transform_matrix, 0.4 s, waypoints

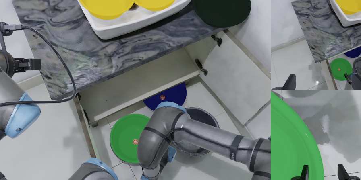R 330 -24 -666, -14 -6 -99, -92 -36 15, 50. L 376 358 431, 49 -1 -87, -1 -100 1, 87. Camera -49 79 1160, 41 -3 -91, -8 -100 0
right matrix: 0.369 -0.919 -0.141 0.330 -0.929 -0.364 -0.062 -0.024 0.006 0.154 -0.988 -0.666; gripper: 0.050
left matrix: 0.874 -0.011 0.485 0.376 -0.006 -1.000 -0.011 0.358 0.486 0.007 -0.874 0.431; gripper: 0.087

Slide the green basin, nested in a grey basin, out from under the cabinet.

right matrix: 0.369 -0.914 -0.167 0.327 -0.929 -0.362 -0.069 -0.022 0.002 0.181 -0.984 -0.667
